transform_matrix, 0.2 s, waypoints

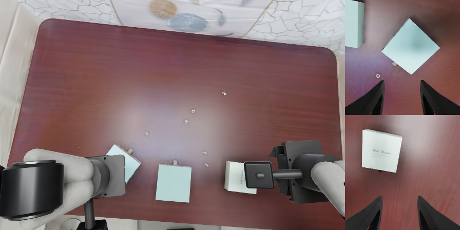R 297 -172 174, 1 3 -100, 100 0 1, 39. L 303 184 168, -6 -2 -100, -4 100 -1, 40. Camera 347 67 590, 17 -5 -98, -6 -100 4
right matrix: 0.001 1.000 0.008 0.297 1.000 -0.001 0.026 -0.172 0.026 0.008 -1.000 0.174; gripper: 0.039
left matrix: -0.998 -0.037 -0.057 0.303 -0.036 0.999 -0.016 0.184 0.057 -0.013 -0.998 0.168; gripper: 0.040

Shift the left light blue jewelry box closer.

right matrix: -0.004 1.000 0.010 0.289 0.999 0.004 0.045 -0.158 0.045 0.010 -0.999 0.168; gripper: 0.000
left matrix: -0.994 -0.070 -0.082 0.301 -0.067 0.997 -0.040 0.186 0.085 -0.034 -0.996 0.162; gripper: 0.000
